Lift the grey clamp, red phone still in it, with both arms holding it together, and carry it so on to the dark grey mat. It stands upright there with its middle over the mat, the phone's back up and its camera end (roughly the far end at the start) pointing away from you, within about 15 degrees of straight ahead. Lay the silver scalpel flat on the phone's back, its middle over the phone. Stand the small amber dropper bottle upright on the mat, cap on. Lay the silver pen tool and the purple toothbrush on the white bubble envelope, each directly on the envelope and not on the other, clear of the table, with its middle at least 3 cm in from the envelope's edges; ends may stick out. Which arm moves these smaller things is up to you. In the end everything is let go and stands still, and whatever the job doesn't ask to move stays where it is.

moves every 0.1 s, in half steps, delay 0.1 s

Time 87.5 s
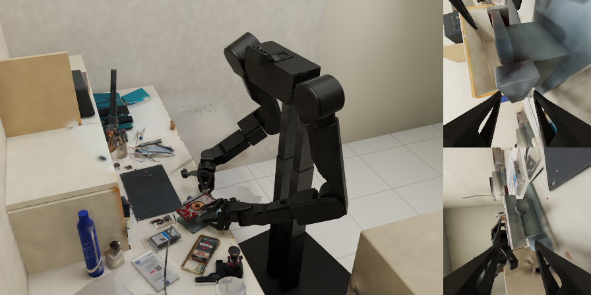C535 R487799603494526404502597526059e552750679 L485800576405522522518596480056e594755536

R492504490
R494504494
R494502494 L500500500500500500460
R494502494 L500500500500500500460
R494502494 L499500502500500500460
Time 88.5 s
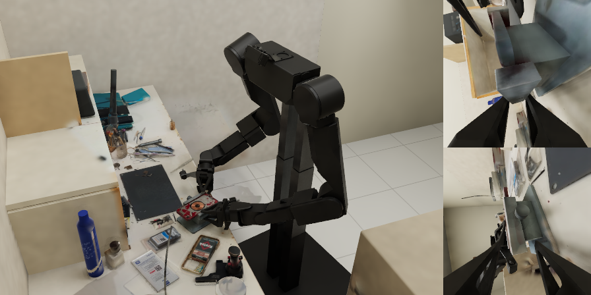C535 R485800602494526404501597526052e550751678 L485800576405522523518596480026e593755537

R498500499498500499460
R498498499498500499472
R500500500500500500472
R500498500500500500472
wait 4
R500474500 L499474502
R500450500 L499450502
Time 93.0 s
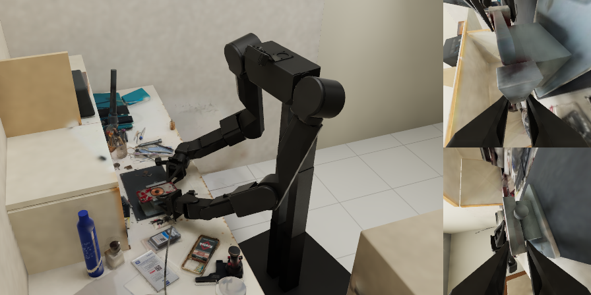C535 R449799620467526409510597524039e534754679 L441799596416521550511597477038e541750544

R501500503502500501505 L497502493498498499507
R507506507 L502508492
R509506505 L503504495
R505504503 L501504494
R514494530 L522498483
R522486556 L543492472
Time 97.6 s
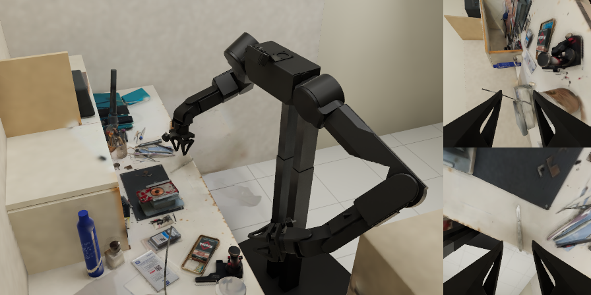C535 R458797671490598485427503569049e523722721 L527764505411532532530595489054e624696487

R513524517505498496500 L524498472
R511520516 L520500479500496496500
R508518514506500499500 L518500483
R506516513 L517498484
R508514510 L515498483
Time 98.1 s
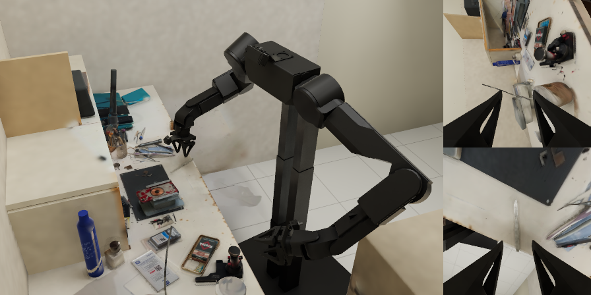C535 R459801673491599488426501567049e522722721 L531763500411533531531594489054e624691486

R507516511503500499500 L517500484
R507516511 L516500486
R510512506 L511502490
R507508504 L507502493
R507506504 L505502496
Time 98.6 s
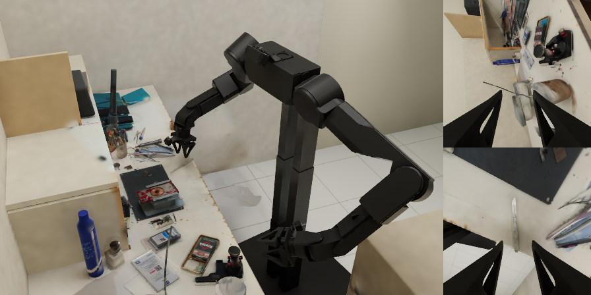C535 R459802675490599490426499567049e522722721 L533763498411533531531594489054e624689486

R507506504 L505502496
R507506504 L505502496
R507506504 L505502496
R505504503 L505502496
R506502501 L502500497
R504502500
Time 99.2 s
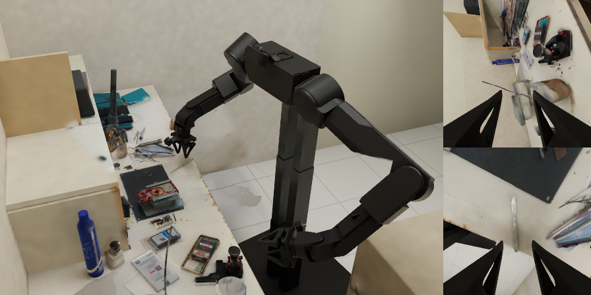C535 R460803675490599490426499567049e522722721 L533763498411534530532594489054e624689486

hold
hold
hold
R502520497500496500495
R503536495500494500495
R503536495
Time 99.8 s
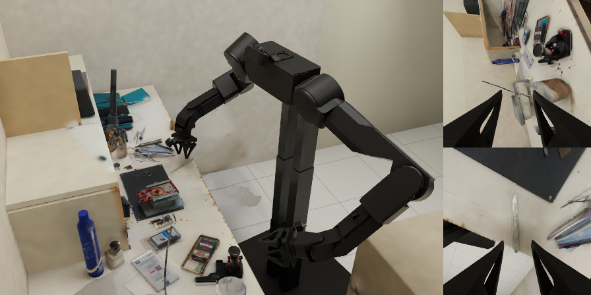C535 R461805676491599491424499565046e522722721 L533763498411534530532594489054e624688486

R492526490
R484520488496498502500
R486520489
R487516494
R486514492
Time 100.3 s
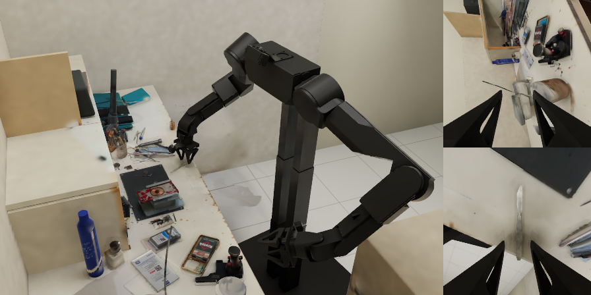C535 R463812676493599491423500564045e521725719 L533763498411534530532594489054e624688486

R486508489
R487508487
R484508488
R484510488
R483506490
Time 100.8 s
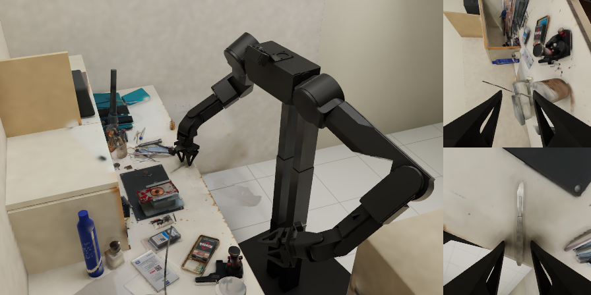C535 R463815676493599491423500564044e521726718 L533763498411534530532594489054e624688486

R485504491
R486504489
R486504489
R486504489
R486504489
R486504489
R486504489
R486502489
R486498489
R486498489498502503460
R486498489498502503460
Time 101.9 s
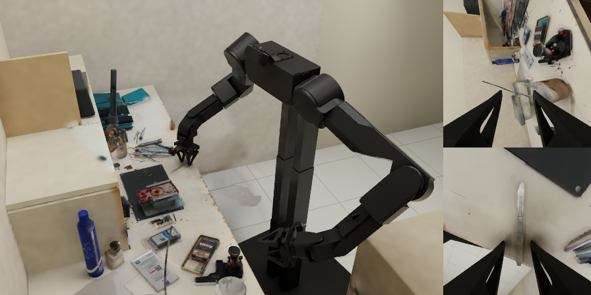C535 R463815676493599491423500564037e521726718 L533763498411534530532594489054e624688486

R487498487496500502470
R488498488496500502490
R488498488497500501491
R491500492499502502491
R491478495
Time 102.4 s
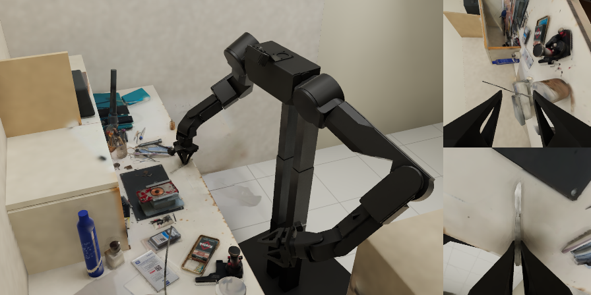C535 R462815675491599490423500564010e521726718 L533763498411534530532594489054e624688486

R499454497
R498438496
R498432499
R497454505
R496474502
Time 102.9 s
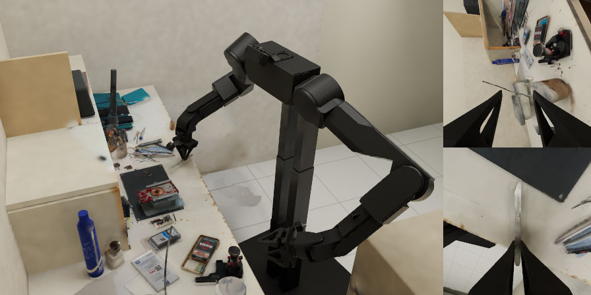C535 R462807674492599490424501565010e522724720 L533763498411534530532594489054e624688486

R503488502
R504490505
R502494504
R498496503
hold
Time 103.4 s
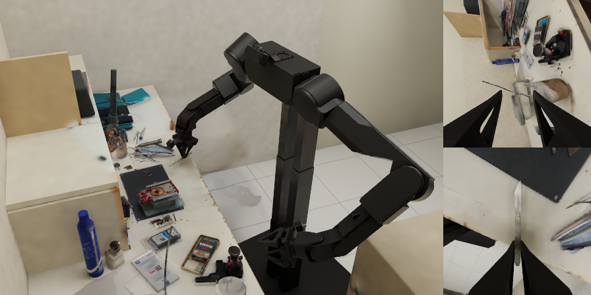C535 R462805674491599490423500564010e522722721 L533763498411534530532594489054e624688486

hold
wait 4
R496472488
R494446475500502500491
R481426444498504503491
R477424423498508503491
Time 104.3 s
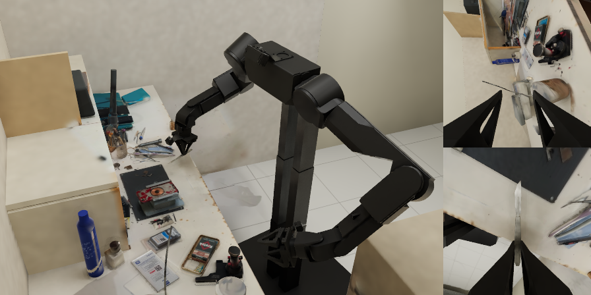C535 R462798673493599492425500566010e522722721 L533763498411534530532594489054e624688486

R470444407494510506491
R466462395489510507491
R478480406492510505491e463542461
R479490412495510504491e454536460
R478492414498508503491
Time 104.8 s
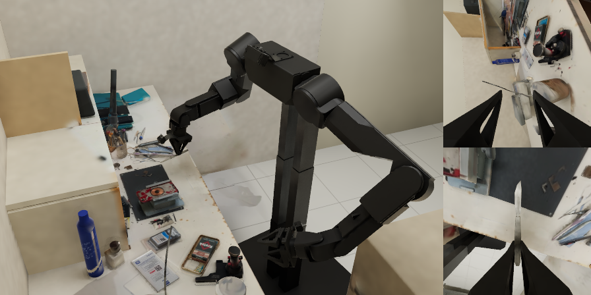C535 R457788655492599492434501575010e518731714 L533763498411534530532594489054e624688486

R469492413497510505491
R476498405493512503491e454544441
R478500409496512502491e445534445
R475498419501508503491
R471498417498512503491
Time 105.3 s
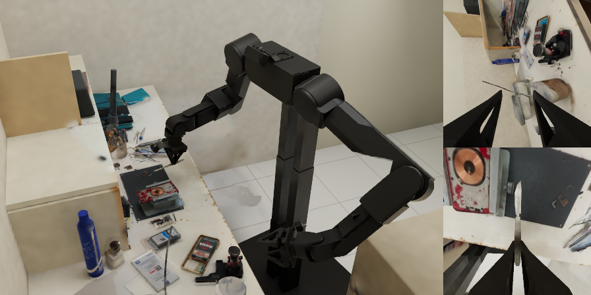C535 R453787638490599494443499582010e508739702 L533763498411534530532594489054e624688486

R478504409497514501491
R480508415498512499491e445524433
R474512416497510501491e439514439
R471514428501506503491
R477518439502510501491
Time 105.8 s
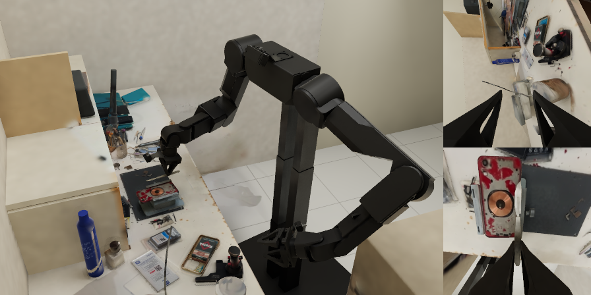C535 R449788620488599493452500588010e498746687 L533763498411534530532594489054e624688486

R484516446500508500491e464508452
R488518458e462498470
R483518473
R484520481
R488518478
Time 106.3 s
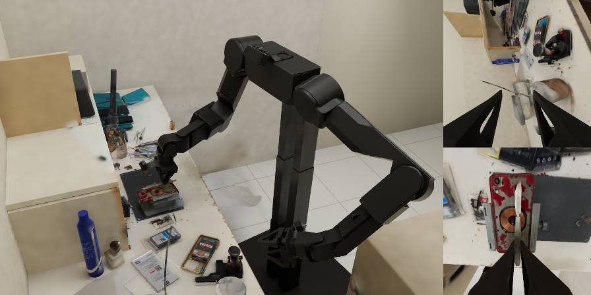C535 R447792611487599494457500590010e493748679 L533763498411534530532594489054e624688486

R488514474e467492485
R490514478e464488490
R486512492
R485514502
R488512497
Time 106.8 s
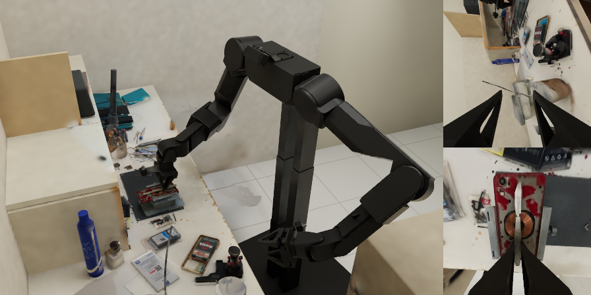C535 R447795608488599494456500590010e490747678 L533763498411534530532594489054e624688486

R490508496e478490498
R491504495e478490498
R485500498
R487500494
R488500493
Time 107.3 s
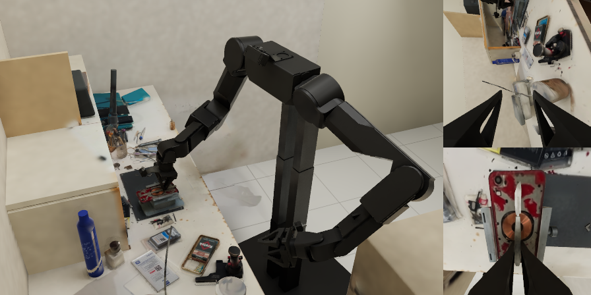C535 R446797609488599494457500590010e488746679 L533763498411534530532594489054e624688486

R490500494
R495500497
hold
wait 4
R500500500500502500515
R500500500500502500515
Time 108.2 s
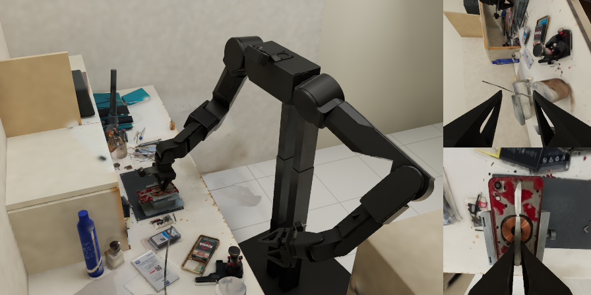C535 R445797608487599495457499590010e487745678 L533763498411534530532594489054e624688486

R501500498499500497513
hold
hold
hold
hold
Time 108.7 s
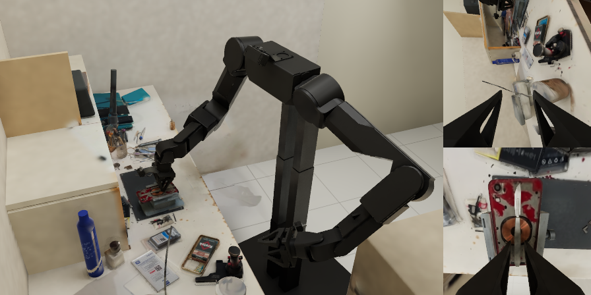C535 R444797608487599495457499590023e487745679 L533763498411534530532594489054e624688486

R504478517499502502500
R504454531500504504500
R504458554498504511500
R507480577499506513500e513466581
R520502590499508509500e519462587
R515498563503502507500
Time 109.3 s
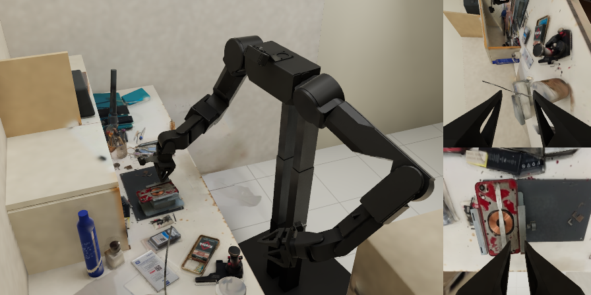C535 R444791618481598494463499593023e488741687 L533763498411534530532594489054e624688486

R520498555500502504506
R516496557496504510506
R521498584500508507500
R517498564502504504500e523470554
R512494557499504506500e523470550
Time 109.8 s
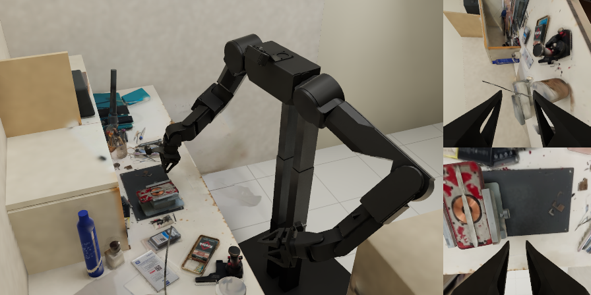C535 R446792634475597495468496595028e495735701 L533763498411534530532594489054e624688486

R510492565498504511500
R521500584502506508500
R520500559501504503500
R513494555499504506505
R509492562498506511505
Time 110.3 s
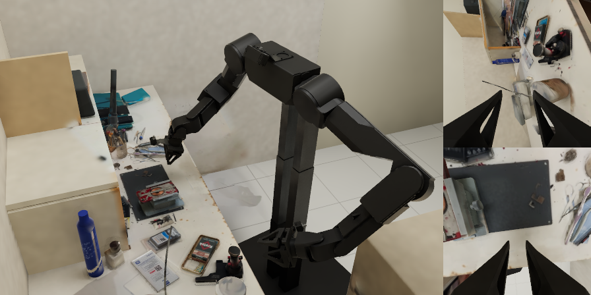C535 R447791648468594495474496596029e502729712 L533763498411534530532594489054e624688486

R519496584502508508500
R516498557
R513494555501502506500
R509492562498504511500
R518496586502508508500
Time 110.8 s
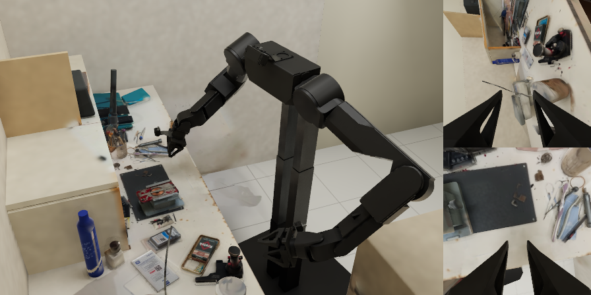C535 R447791662459591495479496598032e511722719 L533763498411534530532594489054e624688486

R517498560502506504500
R508498559501504506505
R506496567499504509505
R518504593504510505500
R518508570503508502500e543478515
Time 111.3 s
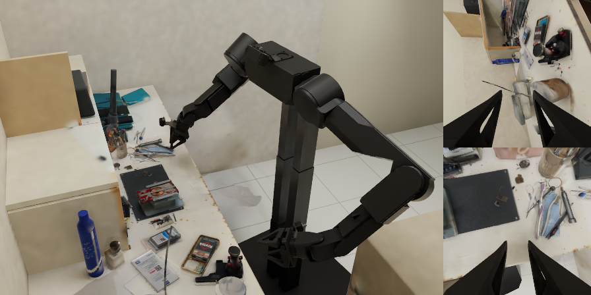C535 R448789676452587495484497599036e521715726 L533763498411534530532594489054e624688486

R514504565502508504500e542480512
R514504572500510507500
R522508591502510504500
R520508571503508502500
R516506569502508504505
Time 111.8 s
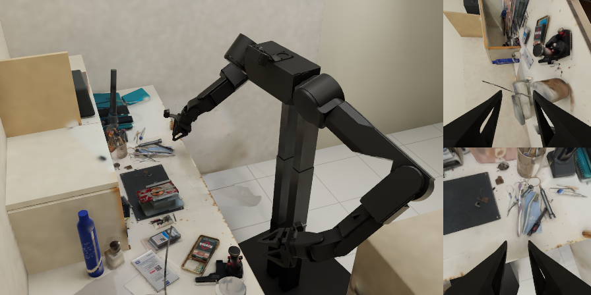C535 R449789692446584498490496599036e530709729 L533763498411534530532594489054e624688486

R515504571500508507505
R522506594504512505500
R522510570503510502500
R519506568502508504500
R517502572499508506500
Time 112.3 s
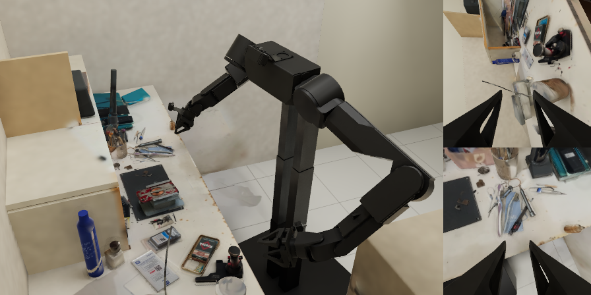C535 R450789706440580500496497600040e536705730 L533763498411534530532594489054e624688486

R523506596502512504500
R522508575504510500500
R520508571503508502506e523494498
R515504571500508507506e523496498
R518506596503514507500
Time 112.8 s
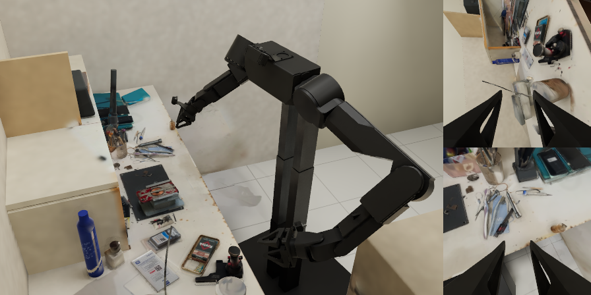C535 R451789720434575502501499600044e540703730 L533763498411534530532594489054e624688486

R520508571503508502500
R513510571503508502500
R506514570501506503500
R502514581503508502500
R493510569503508502500
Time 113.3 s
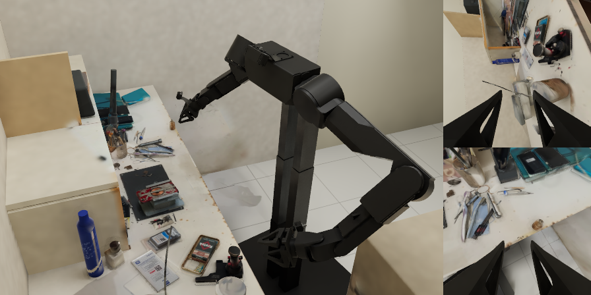C535 R454792736431572506508500600045e541703730 L533763498411534530532594489054e624688486

R484500537502504504500
R481500523
R482504522
R480506525501500503500
R482506522
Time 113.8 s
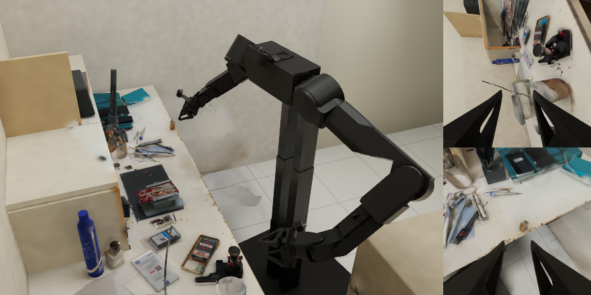C535 R451794745430571508511499599045e538704730 L533763498411534530532594489054e624688486

R489508517
R491508515
R487504513502500501500
R485504512e488510497
R488502509
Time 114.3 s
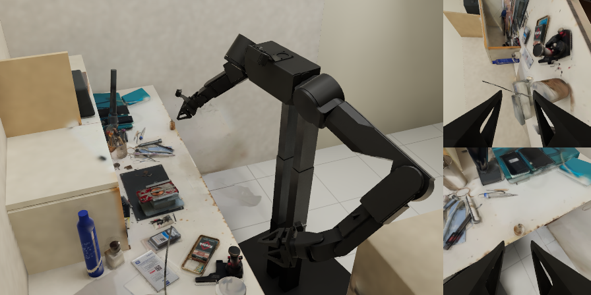C535 R450796749429570509512500599045e534706730 L533763498411534530532594489054e624688486

R490500508
R497500505
R494498501
R492496498
R491496499
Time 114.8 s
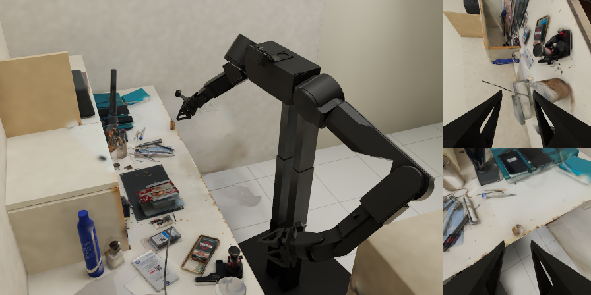C535 R449797750430570509513500599045e534707730 L533763498411534530532594489054e624688486

R492496498
R494496499
hold
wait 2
R487524502
R472548507499500502500
